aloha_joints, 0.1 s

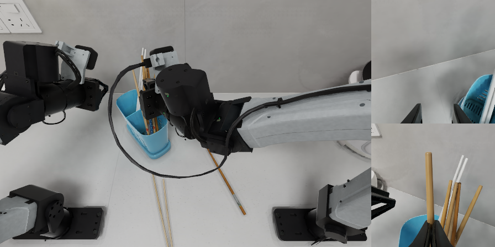R joints 66 94 54 24 29 18, 267 95 227, 78 58 -24, 55 -81 -18, 4. L joints -15 52 36 -20 0 0, 295 229 185, 78 -21 -59, -26 -96 0, 28. Camera -81 1 572, 56 1 -83, 1 -100 -1
[-0.269, 0.916, 0.620, -0.342, 0.002, 0.004, 0.28, 1.152, 1.639, 0.946, 0.416, 0.498, 0.315, 0.04]

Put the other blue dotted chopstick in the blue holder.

[-0.269, 0.916, 0.620, -0.342, 0.002, 0.004, 0.29, 1.150, 1.664, 0.931, 0.443, 0.488, 0.317, 0.01]
